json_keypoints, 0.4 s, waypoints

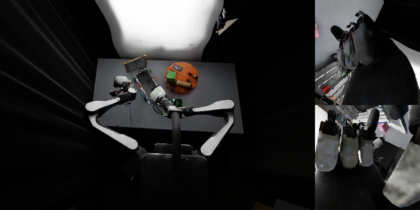R 353 51 144, 1 19 -98, -83 -54 -11, 49, tips 30 112 76, 32 39 82, 25 75 10, 40 75 -2, 55 74 -17. L 442 339 74, 10 -15 -98, 87 49 2, 54, tips 32 -114 72, 34 -35 75, 16 -73 11, 30 -72 -4, 44 -72 -18. Camera -34 59 1192, 31 0 -95, 5 -100 2
{"right": {"points": [351.7, 28.4, 261.5, 382.0, 69.1, 147.4, 324.8, 32.2, 139.6], "thumb": [29.7, 112.2, 75.8], "index": [32.5, 38.7, 82.3], "middle": [24.8, 74.9, 9.9], "ring": [40.1, 74.7, -1.7], "little": [55.0, 74.2, -17.5]}, "left": {"points": [430.0, 356.9, 192.3, 474.5, 357.3, 75.0, 410.4, 321.0, 73.7], "thumb": [32.5, -114.0, 71.8], "index": [34.1, -34.9, 74.9], "middle": [16.3, -72.8, 11.0], "ring": [30.5, -72.4, -3.5], "little": [44.0, -71.9, -17.7]}}

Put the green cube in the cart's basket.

{"right": {"points": [312.6, -20.1, 292.9, 341.7, 16.2, 176.1, 286.1, -34.3, 170.8], "thumb": [29.8, 111.6, 75.8], "index": [32.6, 40.0, 82.0]}, "left": {"points": [458.7, 274.8, 235.5, 518.6, 266.3, 118.8, 417.7, 229.9, 119.0], "thumb": [30.5, -122.7, 72.3], "index": [33.0, -27.1, 76.5]}}
